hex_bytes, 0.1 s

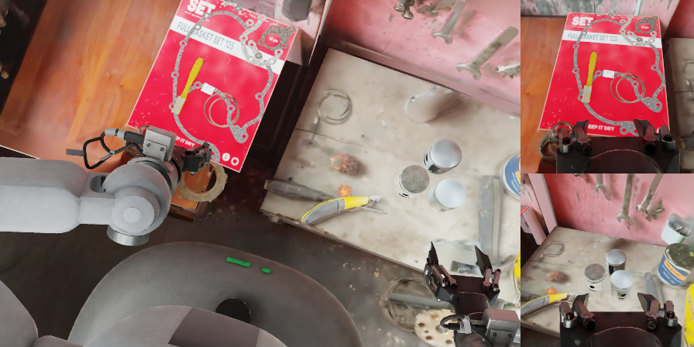R 320 1072 57, 6 72 69, 100 0 -8, 71. L -130 1122 252, 13 87 48, 96 1 -28, 66. Camera 1273, 0 99 17, 100 0 0

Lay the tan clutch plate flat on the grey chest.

8008008008008008004107708407A78257D37CD306
